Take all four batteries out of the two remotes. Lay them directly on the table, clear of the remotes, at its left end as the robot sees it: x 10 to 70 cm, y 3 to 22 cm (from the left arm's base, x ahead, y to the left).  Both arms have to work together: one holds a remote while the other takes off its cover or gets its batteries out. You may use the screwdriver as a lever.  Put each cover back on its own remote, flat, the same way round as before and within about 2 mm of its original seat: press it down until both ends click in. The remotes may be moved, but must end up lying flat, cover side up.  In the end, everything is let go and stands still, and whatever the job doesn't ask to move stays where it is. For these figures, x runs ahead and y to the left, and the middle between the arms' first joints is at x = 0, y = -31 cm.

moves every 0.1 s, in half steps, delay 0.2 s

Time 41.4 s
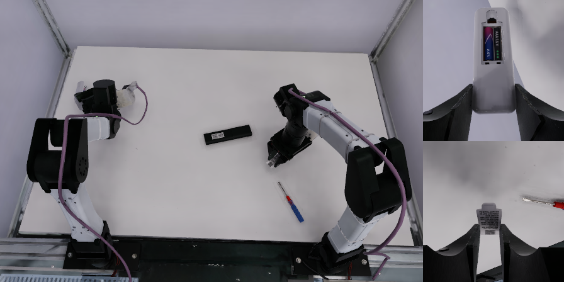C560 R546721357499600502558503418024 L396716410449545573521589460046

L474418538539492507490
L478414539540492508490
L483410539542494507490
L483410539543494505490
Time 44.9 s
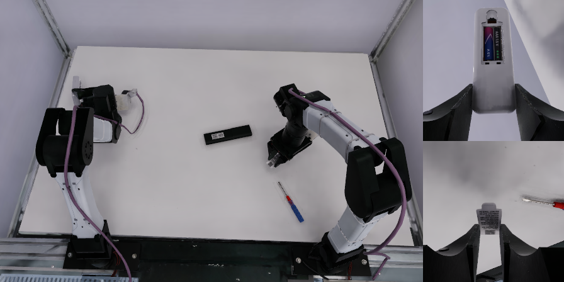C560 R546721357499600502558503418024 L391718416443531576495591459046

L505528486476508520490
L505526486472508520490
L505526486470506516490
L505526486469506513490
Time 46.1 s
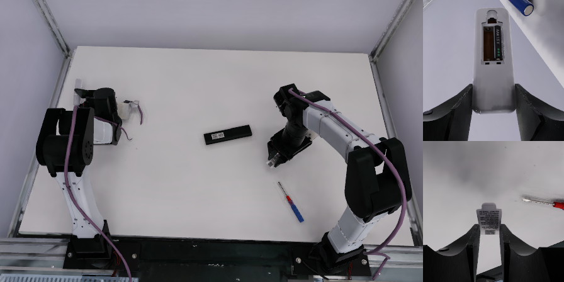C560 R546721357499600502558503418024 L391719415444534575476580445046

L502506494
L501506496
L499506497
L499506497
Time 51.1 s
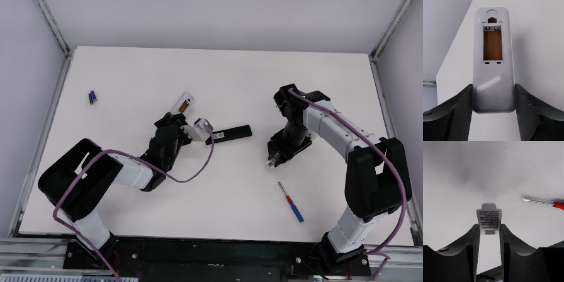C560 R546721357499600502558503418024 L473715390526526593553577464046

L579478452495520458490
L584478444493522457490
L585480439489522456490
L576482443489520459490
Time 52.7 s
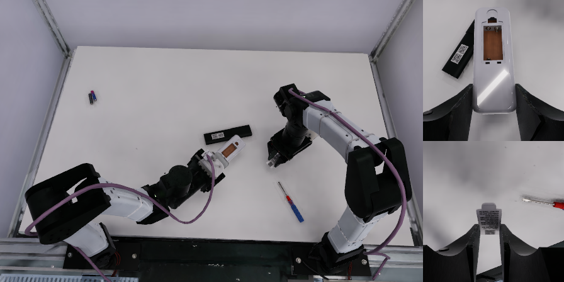C560 R546721357499600502558503418024 L504717354568525569564526428046

L546522422475520473490
L541538429476518479490
L536556430475518483490
L529554447480514491490
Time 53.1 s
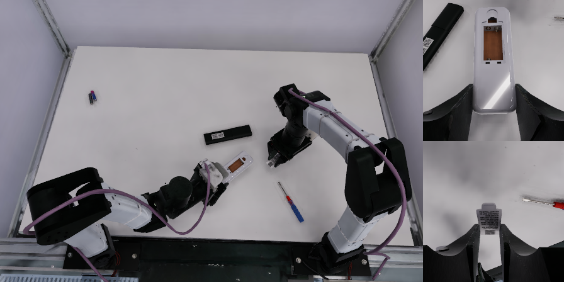C560 R546721357499600502558503418024 L508720344575525561560511421046

L524536465486510493490
R474500485 L522512481491506492490
R447500471 L522506486496506492490
R442500468 L520508485496506495490
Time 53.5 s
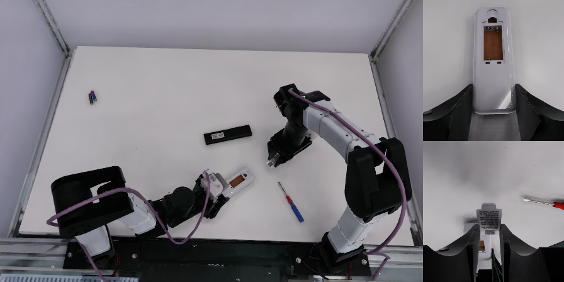C560 R546721357499600502558503418024 L508730338577531555557504418046

R427500458 L517514485495506497490
R428500456 L517516485494506498490
R437498462500506500490 L517514485497506498490
R436498459 L517510485497506498490
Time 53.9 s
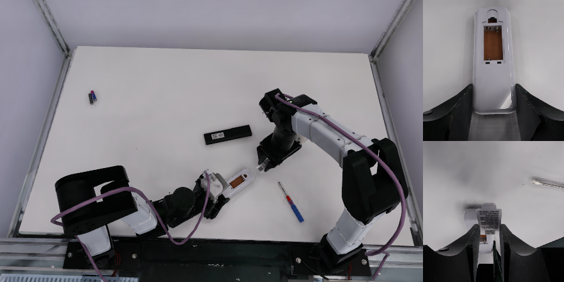C560 R537721353499600502559502419024 L508731337577532555557503418046

R442496465500508500490 L519506486498506496490
R447496468502508501490 L519504486498506496490
R452496474502506501490 L518504488498506496490
R466506482502506501490 L519504486498506496490
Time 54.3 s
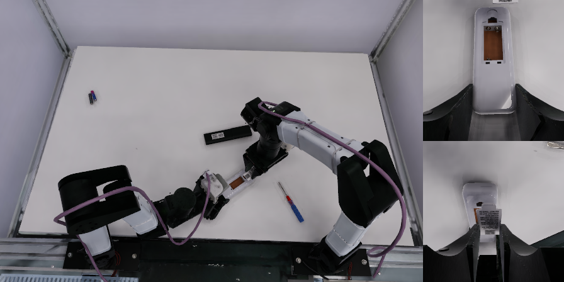C560 R527721347499600502559502419024 L508732337577533555557503418046

R478514490 L516502487498506496490
R484520491 L514502490
R488526492 L508502496
R490522493 L506502499
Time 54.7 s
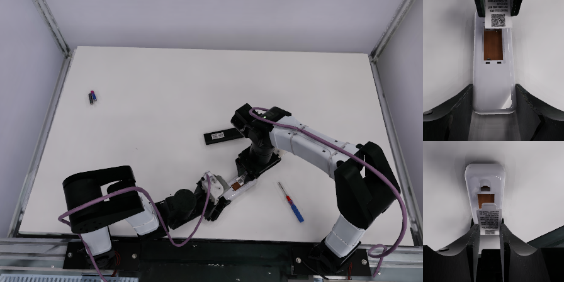C560 R523721344499600502558502418024 L510732336578532553556502417046

R490522493
R487524494
R488528492
R488526492
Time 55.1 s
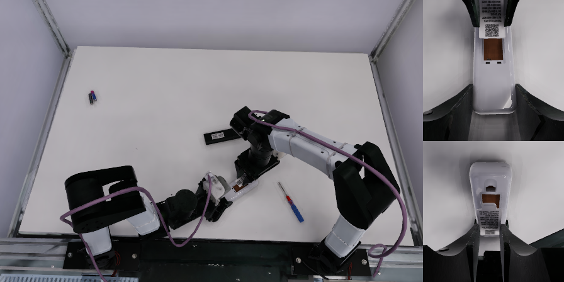C560 R522723343498600502557503418024 L511732335580531552554501416046

R492522494
R493518495
R495516494 L496502502
R495516494 L496502502
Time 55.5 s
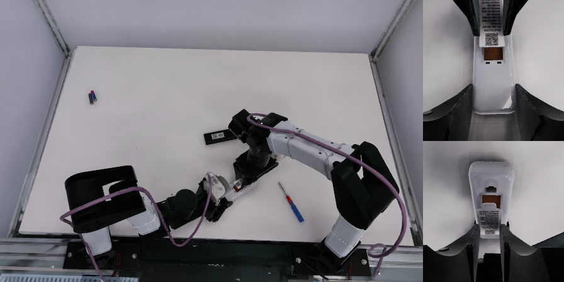C560 R521725343498600502557503418024 L511732335580532552554501416046

R495516494
R496514495
R498508499
hold
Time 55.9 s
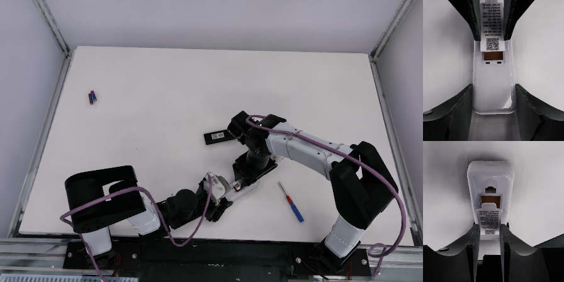C560 R521726342498600502557503418024 L511732335580532552554501416046

hold
hold
hold
hold
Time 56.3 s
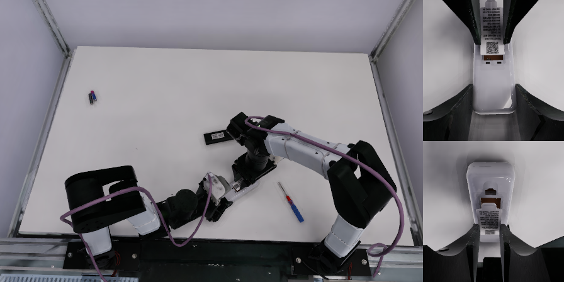C560 R520727342499600502557503418024 L511732335580532552554501416046

R500502500
R498506499
R497510498
R496514499500498500490
R496512499
R497510501
R497508501
R497508501
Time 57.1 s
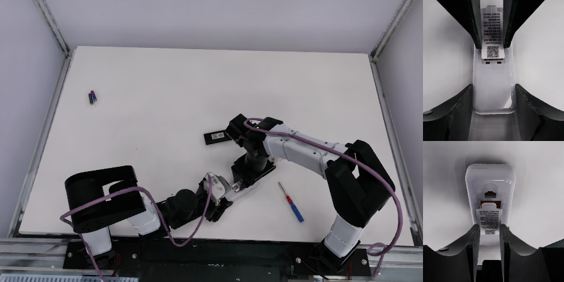C560 R520728342499600502557502418024 L511732335580532552554501416046

R499508502
R500510500
R504514498499498497490
R507516497499498494490
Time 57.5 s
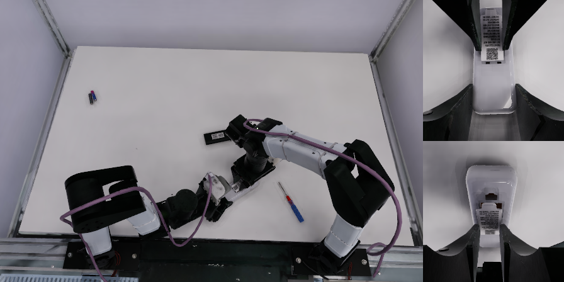C560 R520729342499600502557503418024 L511732335580532552554501416046

R509516497499498494490
R508514498
R508512498
R508508498
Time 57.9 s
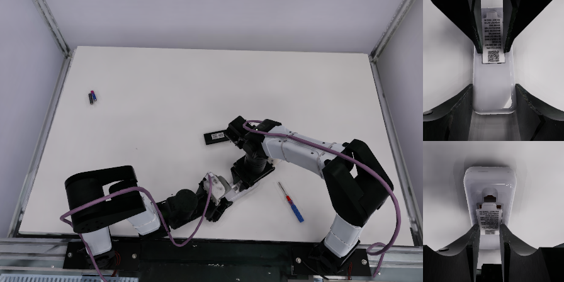C560 R520730342499600502558502418024 L511732335580532552554501416046

R510508500
R510508500
R508508498
R508508498
R508508498
R508508498
R508508498
R508508498
R507506500
R508506498
R504502501499500497514
R500496500500500500510
R500480500500500500508
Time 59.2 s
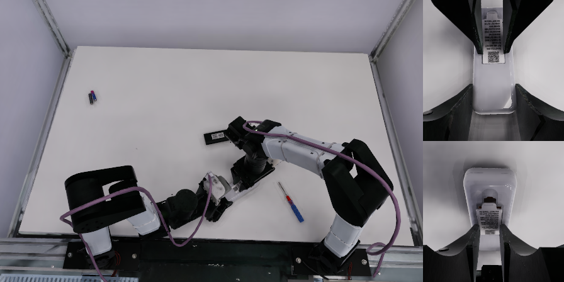C560 R520730342499600502558502418024 L511732335580532552554501416046

R503464495
R512444511495500497500
R517424528492502494500
R506434531494502501489
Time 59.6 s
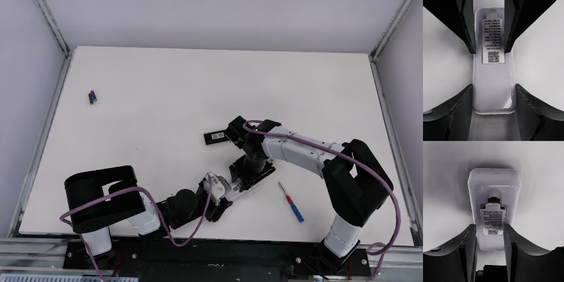C560 R520730342500600503558503418034 L511732335579532552554501416046

R501456523495502504489
R503484499494500505480
R497494493494500505488
R492500497496500509491
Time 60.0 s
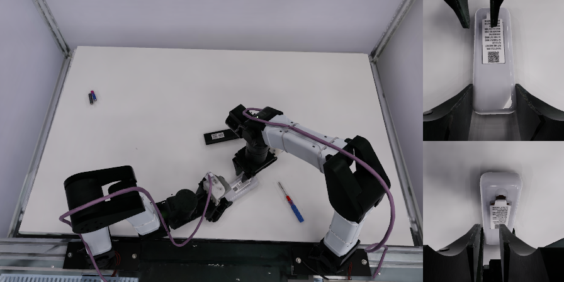C560 R522725346504600502557500418022 L511732335579532552554501416046

R491506499496500509500
R489510502498502511500
R485510507499502512500
R482500509501502513500
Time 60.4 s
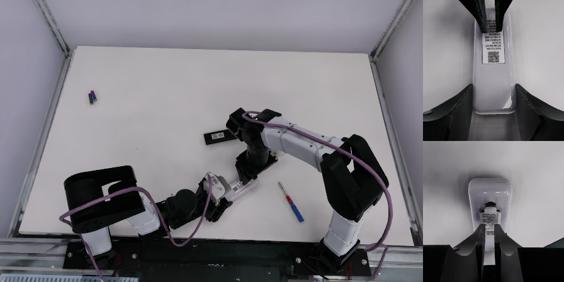C560 R524728344506600499558495419012 L511732335579532552554501416046

R482496509503502514500
R482496509503502514500
R482500509503502514500
R483502510501502513500
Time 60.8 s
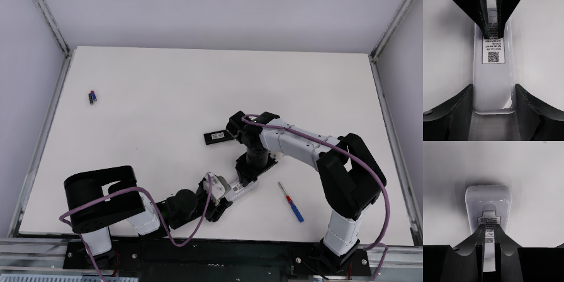C560 R524730344507600498558495419012 L511732335579532552554501416046

R486506510500502510500
R488512507500502507500
R492514504498502506500
R492514504500504507500
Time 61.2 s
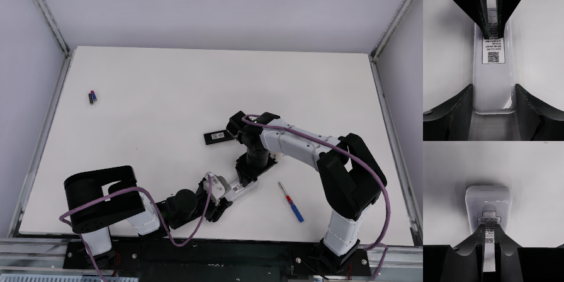C560 R524730344506600499559495419012 L511732335579532552554501416046

R492514504500504507500
R491514506500504507500
R492514504498502506500
R491514506498502506500
R491514506498502506500
R491514506498504506500
R491514506498504506500
R492514504498504506500
R492514504498502506500
R491514506498502506500
R492514504498502506500
R491514506498504506500
R495506504502502511500 L500500500500500500517
R499500502508502517500 L500498500500500500517
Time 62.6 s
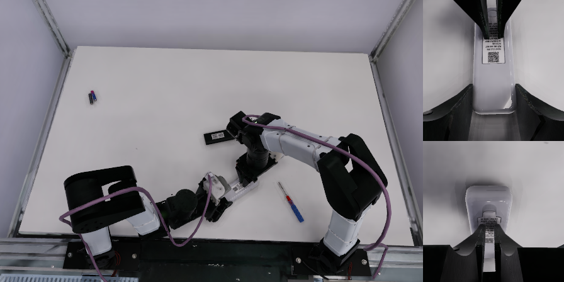C560 R524730344506600499559496419012 L511732335579532552554501416046

R497492501506500516500 L500494500500500500521
R497484501504500512500 L500490500500500500508
R496458502500500507500 L501444498500500500505
R496432502498500506500 L501400498
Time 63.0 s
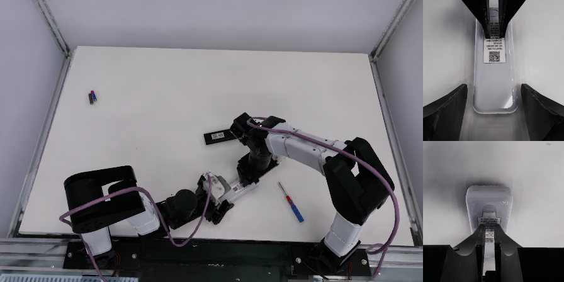C560 R524730344501600503559501419012 L510732335579532552555501416065

R496408502500502507500 L503358499
R494386505502502508500 L513330506502500494500
R491400506502476511516 L507368529500504500500
R493418503502452511516 L493420549497510508500
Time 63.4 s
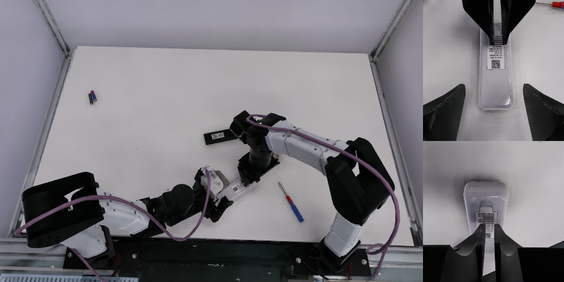C560 R525727344504600501559499419012 L510719335580530552555500416068

R494442498500432510512 L482456565497514512500
R494454498502420508517 L481472577497520508500
R492462502502412508516 L495462574500528500500
R489468502502412508513 L506458572505532493500
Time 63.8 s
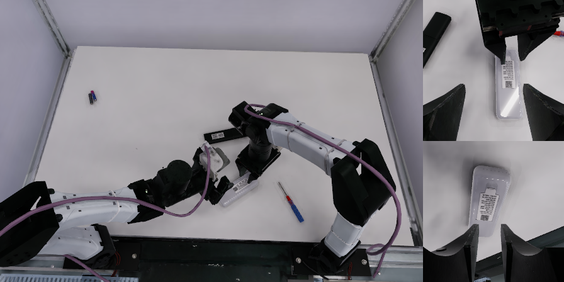C560 R525720344503600502574499432029 L508707343579534551555500416068

R488468504502410508518 L510468574506532492500
R486468503500408510517 L512472574507534490500
R483466503500408510513 L512472578508534488500
R482466502500406510518 L510472584512534486500
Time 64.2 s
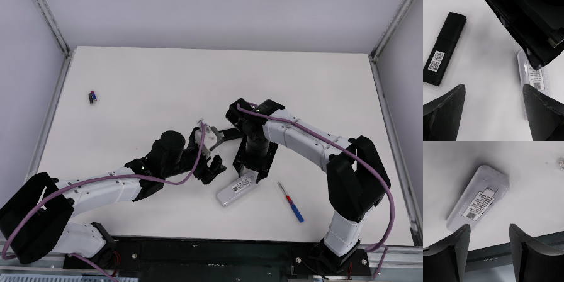C560 R526720345504600502594497466053 L504709356581538544548498412068

R482468502500406510517 L509472586515534486500
R482468502500406510512 L510472584516534484500
R498462528499432512500 L511480583517532485500
R512454554499456512500 L510486582517530485500
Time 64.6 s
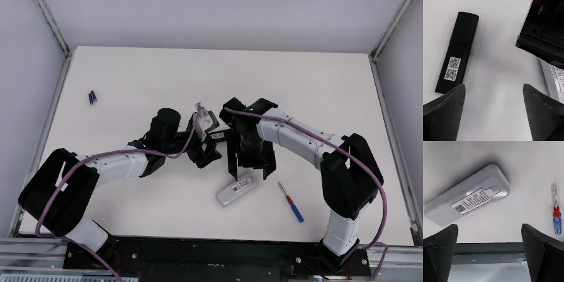C560 R526720344504600502600496508076 L503714368585540533539495408068

R524448575500478514500 L507494582519528486500
R533454586500490514500 L508482559519524486500
R539460585498494513500 L510466538519518486500
R535466580497492515500 L514450519519514486500
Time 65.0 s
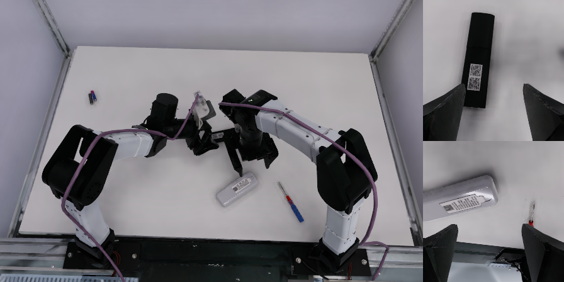C560 R530718352504600502596496529076 L502720379589539524529493405068

R532472577497492515500 L516444518519510486500
R532476577497494515500 L515446520518508488500
R527476574499494516500 L514448522517506490500
R513476555499494516500 L511454520516504491500
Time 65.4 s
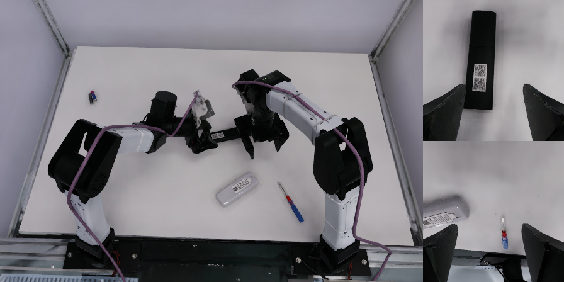C560 R538717364504600500595496530076 L502721380590538521525493403068

R508478544500494517500 L505468513512502493500
R504478537500496517500 L498482506505500496500
R501480537502498518500 L496488502
R501482537502500518500 L496492502
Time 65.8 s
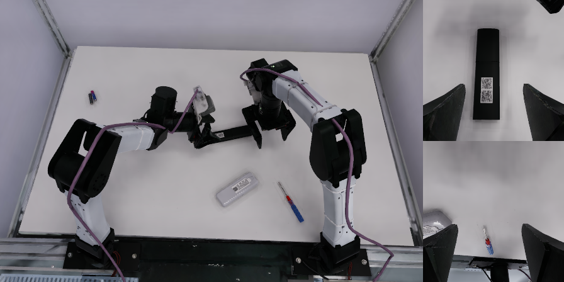C560 R544719373505600498595496531076 L504716383592533520522499402068

R497480532502500518500 L497494501
R492476529502500518500 L498494499
R489474527505500518500 L498494499
R489474524505500518500 L498496499
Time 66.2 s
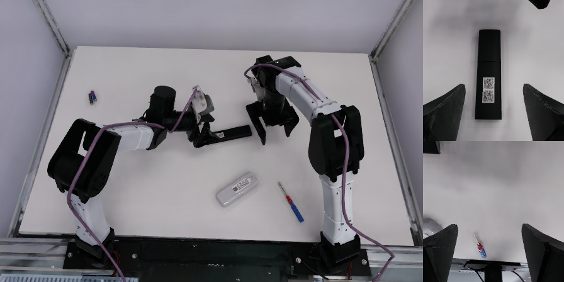C560 R547721377505600497595496532076 L503716383592532521522499402068

R490474522503500517500
R490474525505500518500 L498504499
R489474524505500518500 L498506499
R487472515505502518500 L498506499
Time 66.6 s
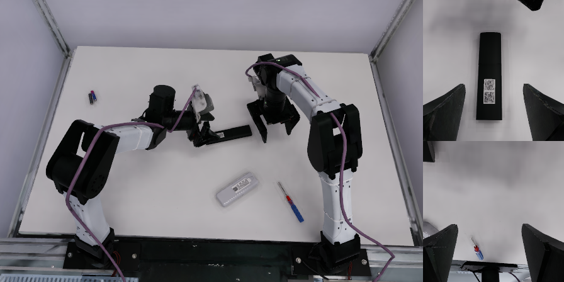C560 R548722380505600497594496533076 L503714383593531521522500402068

R484468513505502518500 L498506499
R481468514505502518500 L498506499
R479468513505502518500 L498506499
R480468511505502518500 L498506499
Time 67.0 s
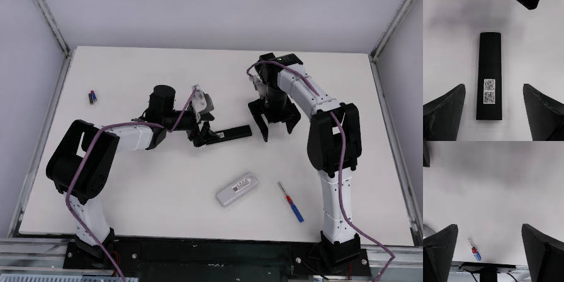C560 R549722380505600496594496533076 L503714383593531521522500402068

R483472508503502517500 L498506499
R488480504501500513500 L498506499
R491484499502500508500 L498506499
R493490500 L500504500
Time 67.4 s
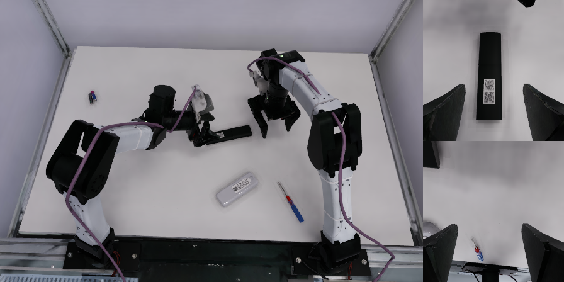C560 R548720382500600498595501532076 L503714383593531521522500402068

R497494498 L498506499
R498494499 L500504500
R500494500
R500494500
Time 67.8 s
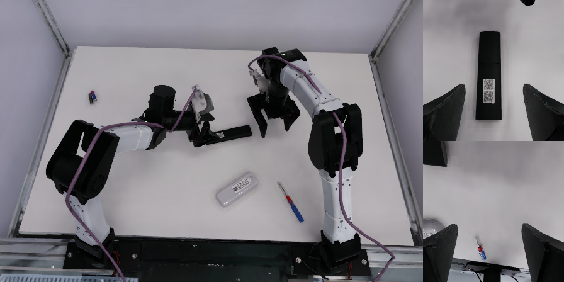C560 R547719382497600497595504532076 L503715383593532521522500402068

R501494498
R501494498
R501494498
hold
R502502497
R502506497
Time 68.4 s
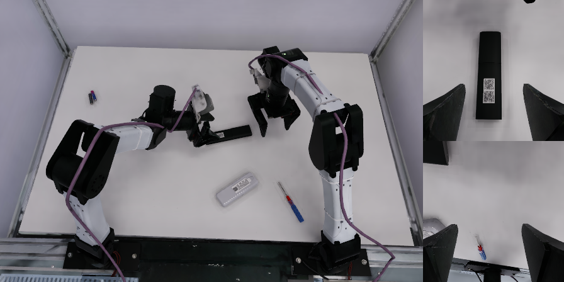C560 R547718382497600498595504532076 L503715383592532521522500403068

R501504498
hold
hold
hold
